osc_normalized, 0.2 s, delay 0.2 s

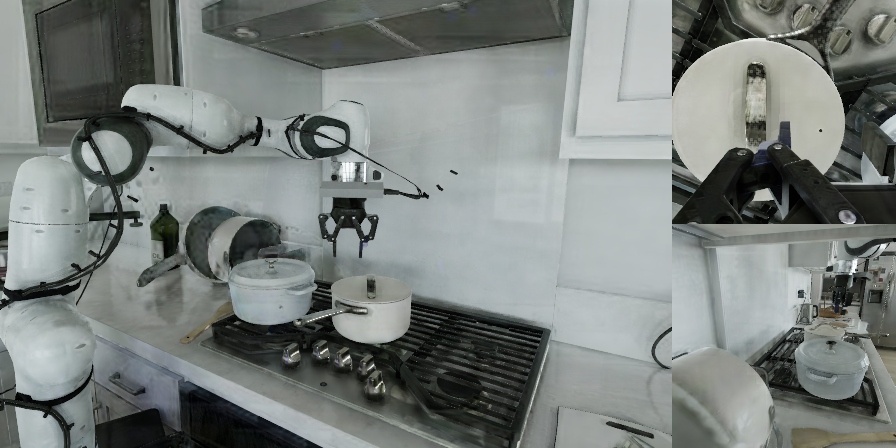R 598 -47 257, 0 0 -100, -80 60 0, 55. Camera 72 -816 489, 53 83 -17, 84 -54 0

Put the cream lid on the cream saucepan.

[0.000, 0.000, 0.000, 0.000, 0.000, 0.000, -0.26]
